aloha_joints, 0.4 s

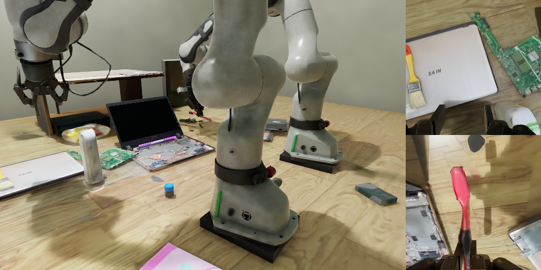R joints -13 25 14 -111 4 111 16, 506 -221 118, -40 15 -90, -31 -95 -2, 11. L joints -8 5 31 -124 -24 139 63, 577 450 252, 30 -14 -94, -41 -91 0, 50. Camera -290 772 437, 58 -74 -32, -79 -62 0
[-0.145, 0.085, 0.535, -2.171, -0.421, 2.429, 1.105, 0.57, -0.221, 0.443, 0.236, -1.933, 0.071, 1.937, 0.282, 0.13]

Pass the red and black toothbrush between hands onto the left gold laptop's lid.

[-0.177, -0.153, 0.491, -2.366, -0.222, 2.430, 0.960, 0.57, -0.156, 0.338, 0.275, -2.018, 0.154, 1.956, 0.468, 0.00]
